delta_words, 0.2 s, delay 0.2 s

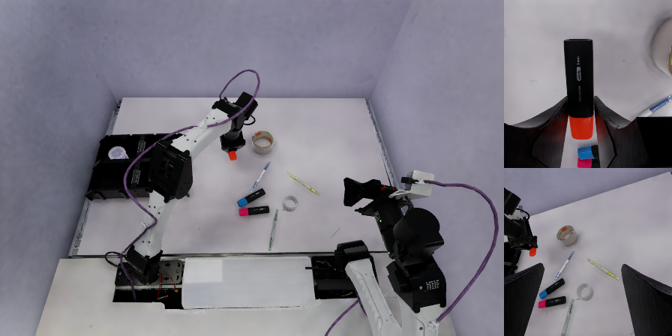R 288 624 328, -7 10 99, 93 36 3, 82. L -61 863 594, -14 92 36, 97 5 25, 26. Camera 955, 2 86 51, 100 -2 0

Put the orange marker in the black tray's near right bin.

R right 0 L left 3 up 28 away 5 tipaway 2 cw 4 tipright 2 close 26
